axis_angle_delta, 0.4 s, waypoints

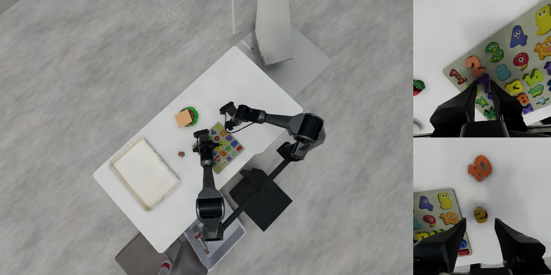R 328 -167 46, -1 -1 -100, -15 -99 1, 55. L 329 50 24, 2 -1 -100, -46 -89 -1, 26. Camera 290 79 943, 9 -8 -99, -66 -75 0

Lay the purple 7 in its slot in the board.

right position: -0.2 -0.2 -1.6; rotation: -0.91 -0.39 -0.16 0.2; gripper: 4.7
left position: -0.1 -0.1 -0.3; rotation: 0.00 -0.57 0.82 1.1; gripper: 2.1
